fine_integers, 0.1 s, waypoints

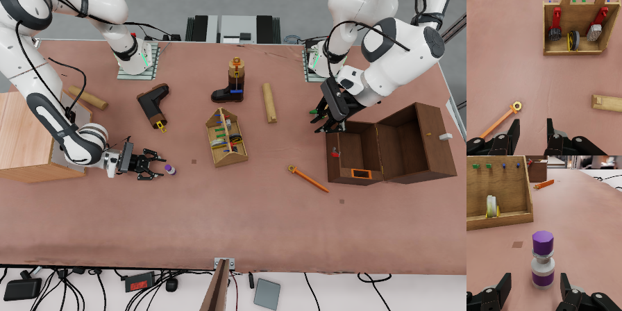R 594 -289 42, 4 90 -44, 100 -4 0, 63. L 498 322 285, 9 -36 -93, -97 -24 0, 36. Camera 836 32 936, -32 -1 -95, -2 100 0
59418,-28863,4243,-15724,-15023,-9807,6347,49771,32163,28527,22634,-17738,4348,3595

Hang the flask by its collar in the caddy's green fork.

60342,-26596,2044,-15737,-14876,-10003,6355,49682,32149,28526,22590,-17652,4356,3552
